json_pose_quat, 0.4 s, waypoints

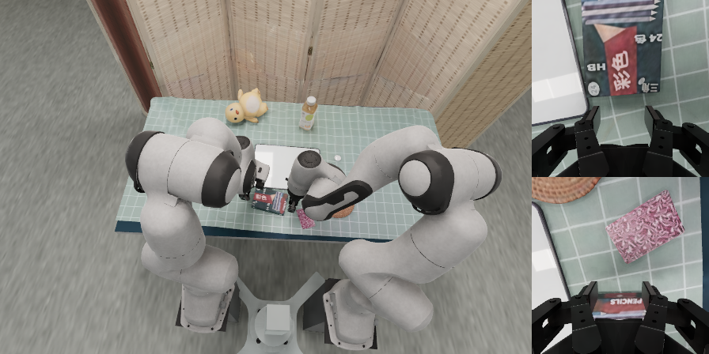R 336 -27 48, 1 6 -100, -99 17 0, 50. L 368 150 46, -1 -7 -100, -99 17 0, 50. Camera -173 49 1139, 49 3 -87, 10 -99 2
{"right": {"position": [0.336, -0.027, 0.048], "rotation": [0.024, -0.644, 0.764, 0.020], "gripper": 0.050}, "left": {"position": [0.368, 0.150, 0.046], "rotation": [0.025, 0.643, -0.765, 0.024], "gripper": 0.050}}

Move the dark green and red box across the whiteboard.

{"right": {"position": [0.337, -0.026, 0.026], "rotation": [0.025, -0.644, 0.764, 0.020]}, "left": {"position": [0.368, 0.150, 0.026]}}
